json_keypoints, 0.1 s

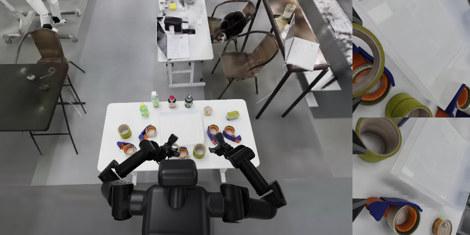R 426 -242 133, 50 35 -79, 57 -82 0, 64. L 406 39 118, 46 -33 -82, -58 -81 0, 90. Camera -100 -17 1474, 49 3 -87, 3 -100 -2
{"right": {"points": [365.3, -284.0, 227.9, 401.6, -207.6, 133.0, 449.7, -276.2, 133.1]}, "left": {"points": [350.2, 78.7, 216.6, 373.3, -6.1, 118.0, 437.7, 83.5, 117.8]}}

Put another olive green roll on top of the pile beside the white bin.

{"right": {"points": [364.2, -296.4, 226.5, 412.5, -226.8, 131.6, 448.8, -303.0, 131.7]}, "left": {"points": [351.1, 56.9, 224.8, 389.0, -10.8, 127.0, 427.7, 46.0, 126.8]}}
